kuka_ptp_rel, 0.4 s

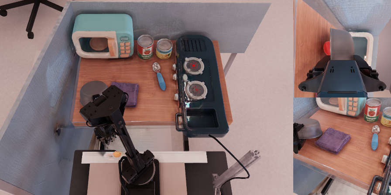R joints 44 17 69 24 -73 -90, 241 146 61, 91 33 -25, 24 8 97, 44. Camera -199 -7 891, 49 -2 -87, -1 -100 2

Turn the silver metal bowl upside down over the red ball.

PTP_REL {A1 0.11, A2 -3.55, A3 0.87, A4 0.27, A5 8.22, A6 -0.70}
GRIP(49.1)
